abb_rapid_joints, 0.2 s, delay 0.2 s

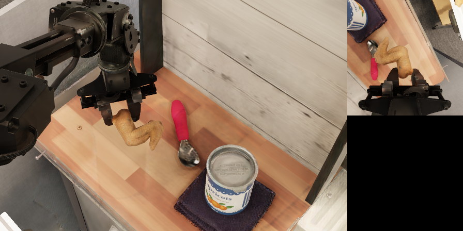R joints 31 15 17 0 60 -33, 275 166 106, -3 -1 -100, -89 46 2, 23. Camera 56 -178 638, 40 44 -80, 74 -68 0
MoveAbsJ [30.5,14.6,16.9,0.4,60.0,-32.6], vmax, fine, tool0;
g_MoveTo 23.2;

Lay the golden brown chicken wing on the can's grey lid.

MoveAbsJ [30.0,14.0,16.8,0.2,60.0,-32.6], vmax, fine, tool0;
g_MoveTo 0.0;
